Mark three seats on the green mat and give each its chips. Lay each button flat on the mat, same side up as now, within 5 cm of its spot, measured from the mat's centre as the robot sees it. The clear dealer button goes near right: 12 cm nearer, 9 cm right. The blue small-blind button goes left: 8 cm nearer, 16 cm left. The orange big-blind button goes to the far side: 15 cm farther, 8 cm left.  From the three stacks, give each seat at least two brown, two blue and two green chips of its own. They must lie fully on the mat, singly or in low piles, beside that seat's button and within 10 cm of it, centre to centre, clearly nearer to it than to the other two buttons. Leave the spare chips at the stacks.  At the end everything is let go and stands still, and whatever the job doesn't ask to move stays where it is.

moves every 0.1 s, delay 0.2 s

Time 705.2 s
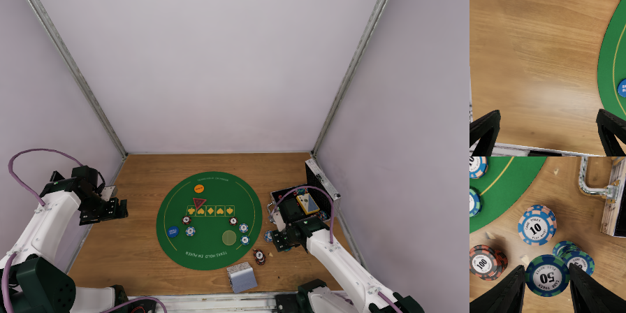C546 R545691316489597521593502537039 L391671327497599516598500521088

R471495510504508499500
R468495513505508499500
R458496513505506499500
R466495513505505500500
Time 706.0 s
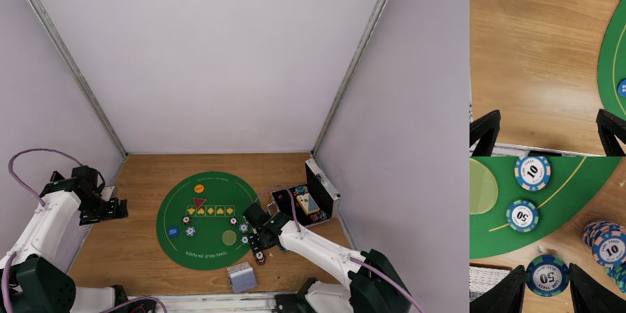C546 R526693315492598517593501537039 L391671327497599516598500521088

R464496513506505501500
R463495512506505501500
R454496512506504500500
R463496511505503500500
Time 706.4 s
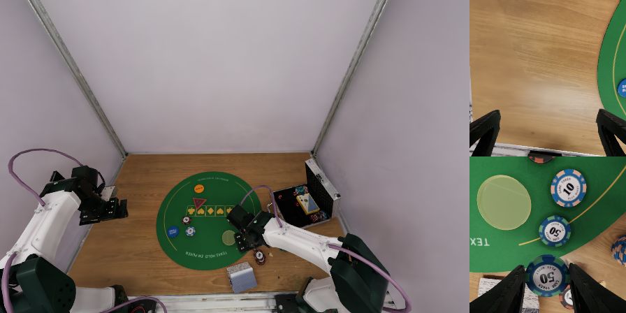C546 R515694315492598518593501537039 L391671327497599516598500521088

R464497510505504500500
R463497510505504500500
R454497509505503500500
R464498507505503500500
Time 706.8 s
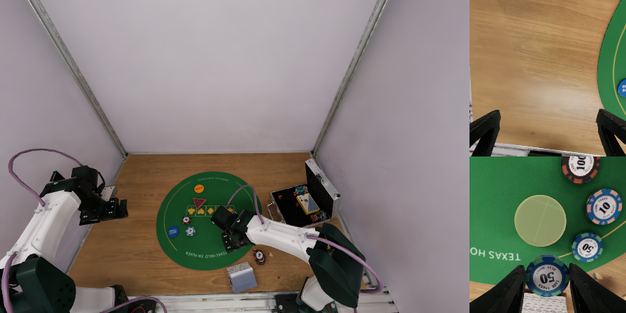C546 R503695316492598518593501537039 L391671327497599516598500521088

R466498507505503500500
R466498507505504499500
R455498508505503499500
R466498505504502499500
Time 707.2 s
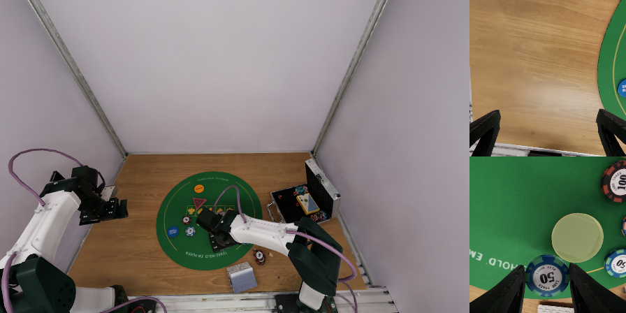C546 R490696317491598519593501537039 L391671327497599516598500521088

R468499504503503498500
R469499504503503498500
R458499505504503498500
R468500503504502498500
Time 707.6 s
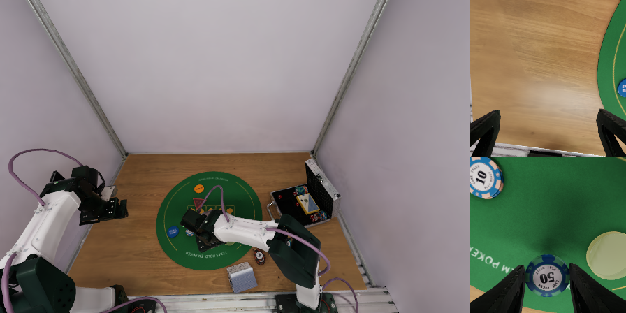C546 R479697317490598519593502538039 L391671327497599516598500521088

R470500501503502497500
R470499503503502497500
R461499505504502498500
R469500502504502498500
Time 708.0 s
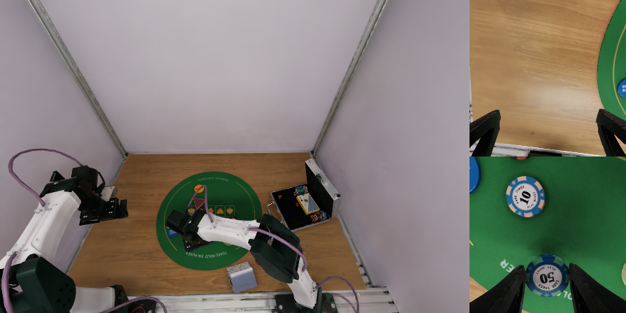C546 R467698317490598519592502538039 L391671327497599516598500521088

R476504499503502496500
R482505500503502496500
R481505502503502496500
R483505501504502497500
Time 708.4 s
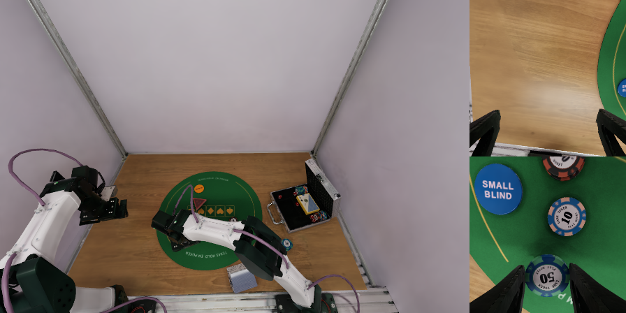C546 R456699318489597519592503539039 L391671327497599516598500521088

R487503500504502497500
R493504499504502497500
R497505500504502497500
R500506501504502497500
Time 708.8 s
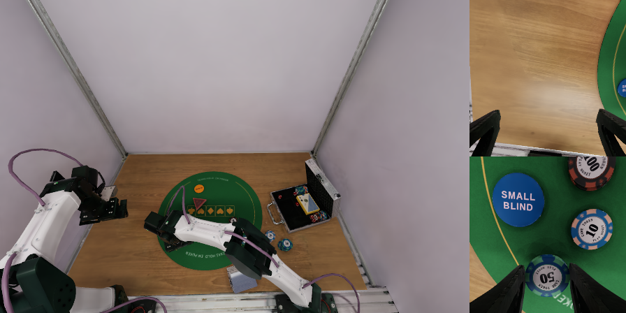C546 R450702318490598519592502539039 L391671327497599516598500521088

R499507501504502498500
R499508501504502498500
R498510501504502499500
R498509501504502498500
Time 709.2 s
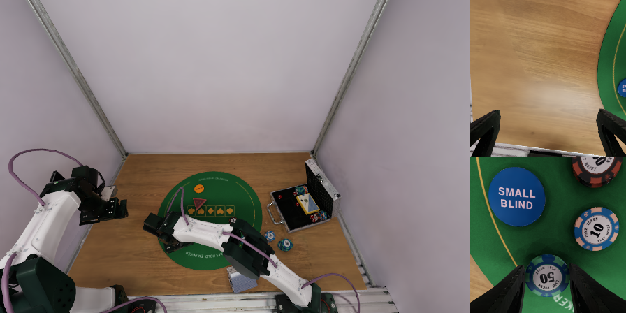C546 R450703318491598519592501538039 L391671327497599516598500521088

R499508501504502498500
R501507500504501498500
R500504500504501498500
R500503501504501498500
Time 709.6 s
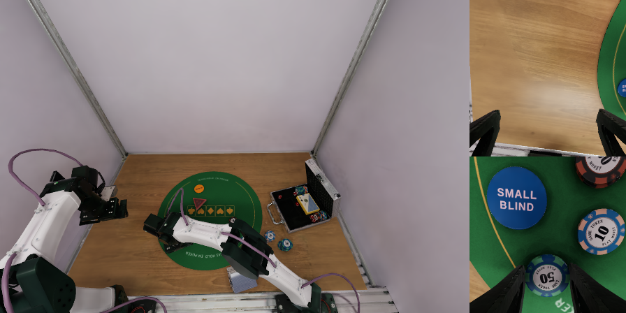C546 R450705318491598519592501538039 L391671327497599516598500521088

R501503500504501498500
R501503500503501498500
R500502500
R501503501
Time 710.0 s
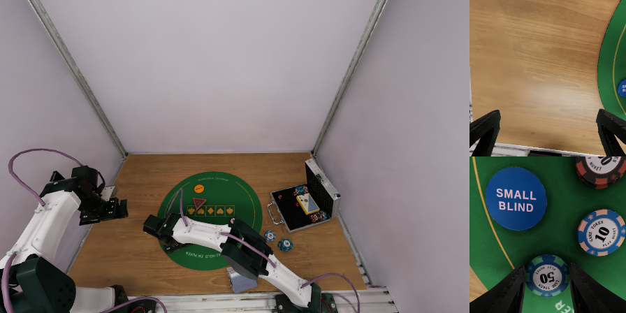C546 R449705318491597521592500538039 L391671327497599516598500521088

R501502501
hold
hold
hold
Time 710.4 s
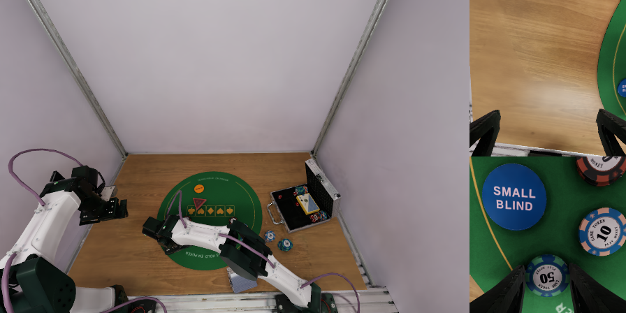C546 R450706318493597522593498538039 L391671327497599516598500521088

R500499501500501500519
R500499501500501500519
R499499500500500501514
R493500499499500504500
R492500498498499504500
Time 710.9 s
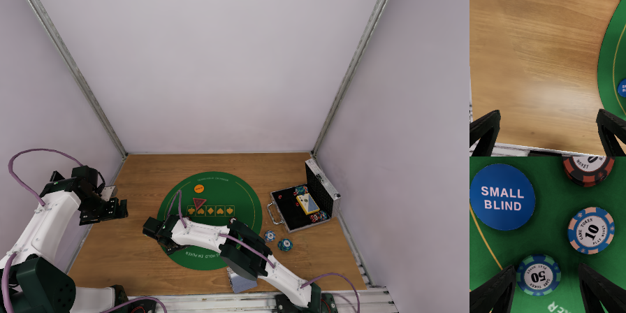C546 R452706318496597524593494537057 L391671327497599516598500521088

R492500498498499504500
R493495498498500504500
R493490499499500504500
R493483499499500504500
R493476499499500504500
R498466499500498504500
R507458499502497502500
R526460496504496501500
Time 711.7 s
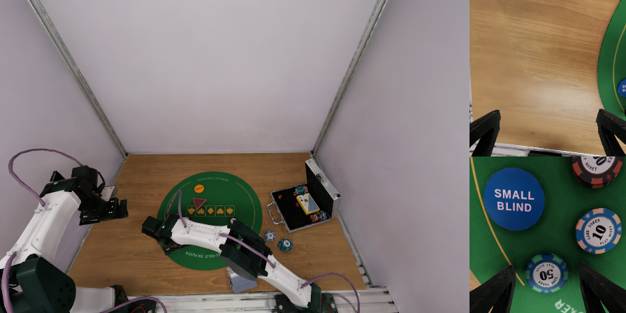C546 R449704318492597523593499537057 L391671327497599516598500521088

R541458494506494502500
R550460493508493502500
R547465497510492505500
R543474500511492506500
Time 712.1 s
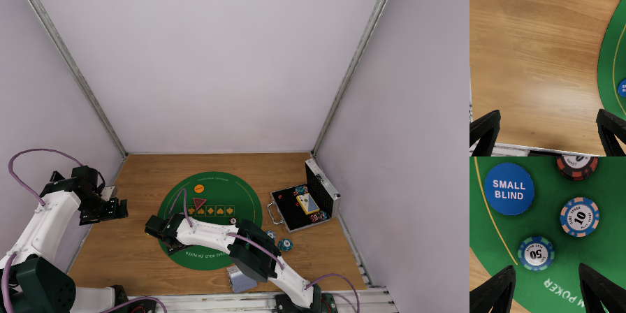C546 R456699315491597523592500539057 L391671327497599516598500521088

R546482501512492504500
R535485506511494503500
R534484507511494503500
R536484507512494504500
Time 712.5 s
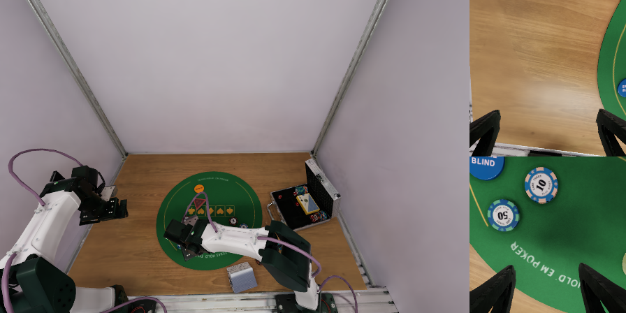C546 R470694312484595526589503545057 L391671327497599516598500521088

R547486503512493503500
R539485505511495502500
R536483506511494503500
R537487505511494503500
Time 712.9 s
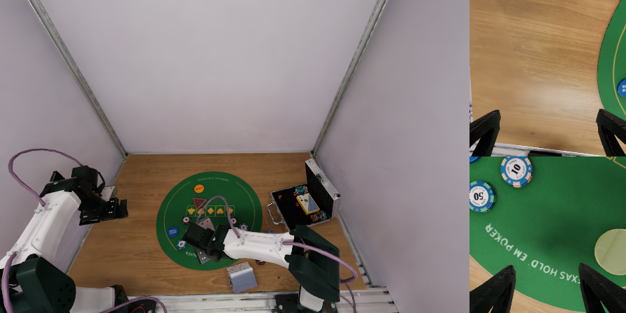C546 R481693311478593531586504550057 L391671327497599516598500521088

R548492501511493501500
R540491501510495501500
R536489502510494502500
R538491501510494502500
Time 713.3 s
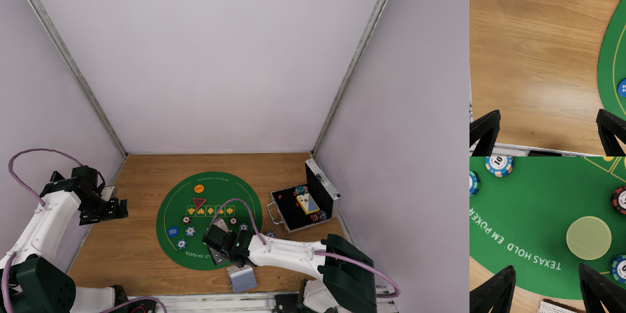C546 R493691310472589536584505554057 L391671327497599516598500521088

R548495499510493501500
R539495498508494500500
R536494497508493500500
R537497495507492500500
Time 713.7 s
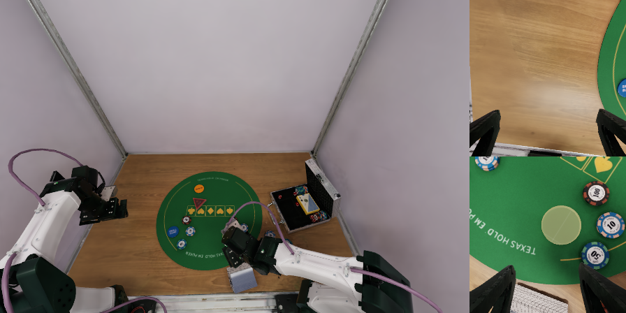C546 R504689310466584541582505558057 L391671327497599516598500521088

R546501493507491500500
R539500493506492499500
R533505491505491498500
R529512489503491495500
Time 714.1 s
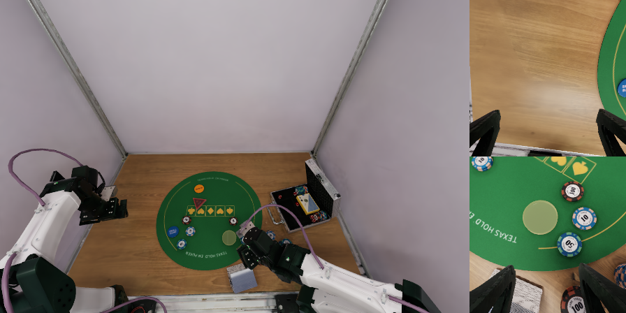C546 R515687311459578547580505560057 L391671327497599516598500521088

R530518488501492495500
R528515489501493495500
R518511491500493496500
R511515491499493495500
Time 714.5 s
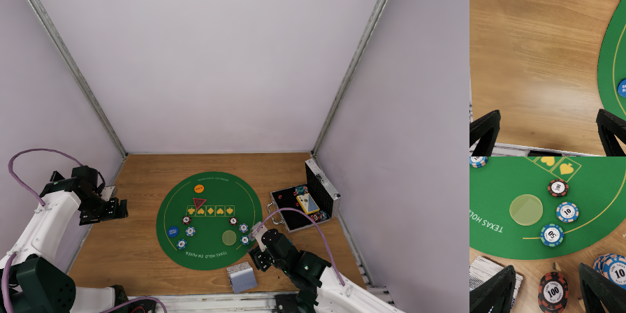C546 R524687310456575550577503563057 L391671327497599516598500521088

R507518491498494495500
R506520492498495496500
R505517494499497497500
R504513497501497498500
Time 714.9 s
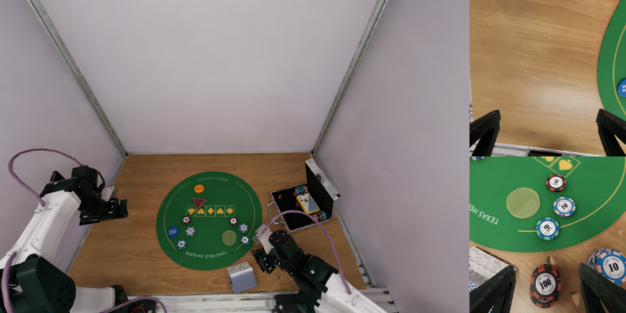C546 R527689309455574549575501566057 L391671327497599516598500521088

R503511499501497499500
R502509499502498499500
R502506500
R501503499
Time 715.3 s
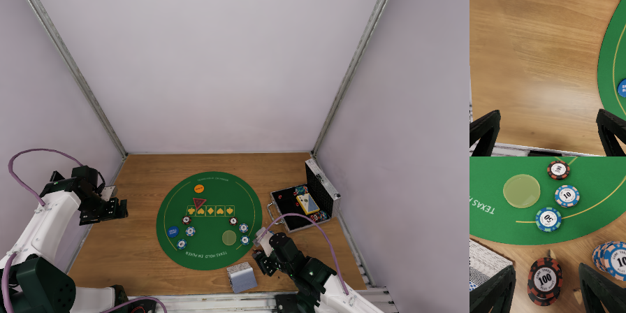C546 R528693308455575548574501567057 L391671327497599516598500521088

R502502500
R502502500
R502503499
R502503499
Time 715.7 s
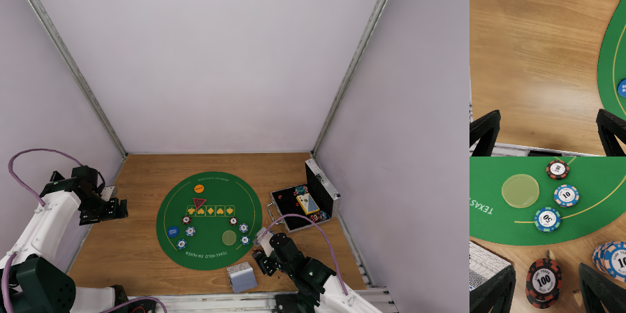C546 R528694309455575549574501567057 L391671327497599516598500521088

R502502499
hold
hold
hold
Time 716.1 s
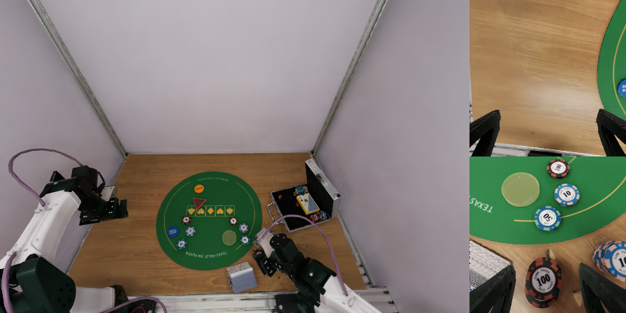C546 R528694308455575549574500568057 L391671327497599516598500521088

hold
R500510497
R499518495
R499520496
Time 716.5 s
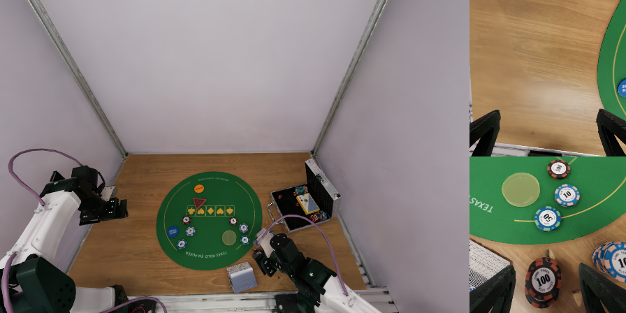C546 R528694308455575548573500568057 L391671327497599516598500521088

R499513500
R498503505501503502500
R498499505501503503500
R499499504501502502500
